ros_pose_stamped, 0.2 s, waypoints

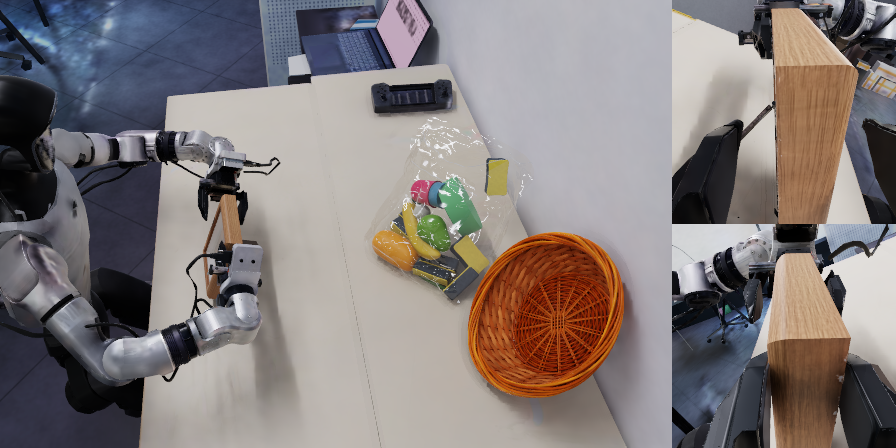R 297 -54 160, -2 100 -2, 93 1 -37, 28. L 293 33 149, -7 -99 -8, -93 3 37, 63. Camera 328 -782 979, 15 66 -73, 97 -23 -1
right_pose: {position: {x: 0.2972, y: -0.0538, z: 0.1598}, orientation: {x: -0.588, y: -0.408, z: -0.385, w: 0.583}}
right_gripper: {position: 0.0280}
left_pose: {position: {x: 0.2931, y: 0.0328, z: 0.1491}, orientation: {x: 0.595, y: -0.433, z: 0.361, w: 0.573}}
left_gripper: {position: 0.0632}

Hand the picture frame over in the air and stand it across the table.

right_gripper: {position: 0.0000}
left_pose: {position: {x: 0.2925, y: 0.0354, z: 0.1479}, orientation: {x: 0.597, y: -0.431, z: 0.359, w: 0.573}}
left_gripper: {position: 0.0637}
